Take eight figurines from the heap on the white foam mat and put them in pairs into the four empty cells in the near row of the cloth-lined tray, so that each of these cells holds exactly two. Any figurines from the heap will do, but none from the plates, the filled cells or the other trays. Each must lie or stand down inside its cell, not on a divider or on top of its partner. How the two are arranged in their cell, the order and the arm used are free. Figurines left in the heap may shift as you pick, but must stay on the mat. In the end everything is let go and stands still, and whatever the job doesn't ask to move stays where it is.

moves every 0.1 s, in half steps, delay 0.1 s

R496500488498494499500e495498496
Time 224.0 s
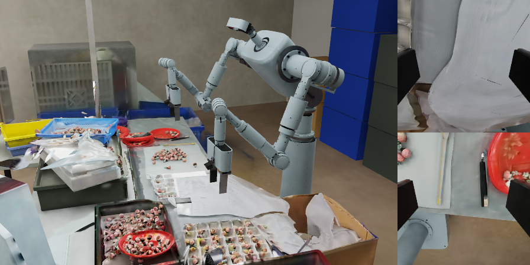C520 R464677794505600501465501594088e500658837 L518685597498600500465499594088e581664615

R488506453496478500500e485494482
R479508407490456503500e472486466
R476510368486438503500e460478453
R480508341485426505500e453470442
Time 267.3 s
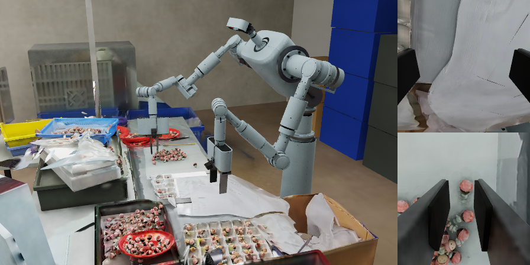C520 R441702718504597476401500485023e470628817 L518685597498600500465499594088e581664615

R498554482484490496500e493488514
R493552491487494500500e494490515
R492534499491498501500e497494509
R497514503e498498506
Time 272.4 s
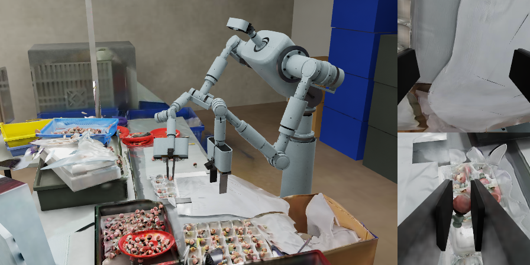C520 R467697636501570429400499498016e492638775 L518685597498600500465499594088e581664615

R520550463501500496500e542492445
R517520483e519494473
R506504496
hold
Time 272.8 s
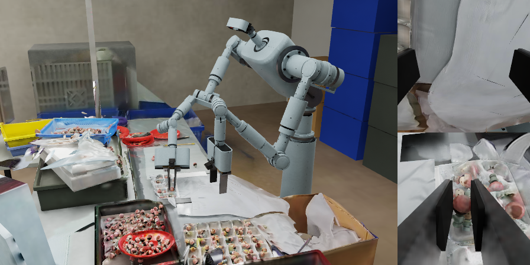C520 R469705630502571429400500498016e498637766 L518685597498600500465499594088e581664615

hold
hold
R502500501499500502514
R500500500499500502507
hold
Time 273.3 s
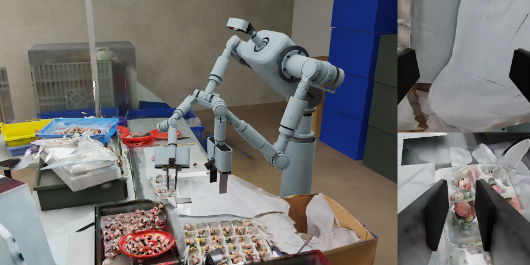C520 R469704630501570429400499498025e498637767 L518685597498600500465499594088e581664615

hold
hold
hold
hold
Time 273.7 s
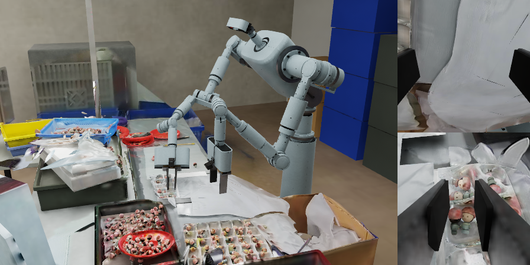C520 R469705630501570429400500498024e498637767 L518685597498600500465499594088e581664615

R501490503
R500476504
R499472504
R497486501e478486507
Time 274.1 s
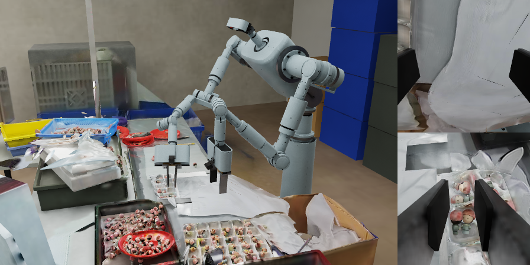C520 R469701630501570428400499498024e497637769 L518685597498600500465499594088e581664615

R497490509e475488516
R497486520
R496482522
R497482520
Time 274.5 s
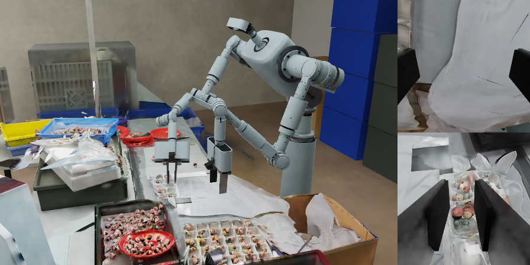C520 R469698632501570428400499498024e493637772 L518685597498600500465499594088e581664615

R498484518
R498484518e481498523
R496482522e480496525
R495484524
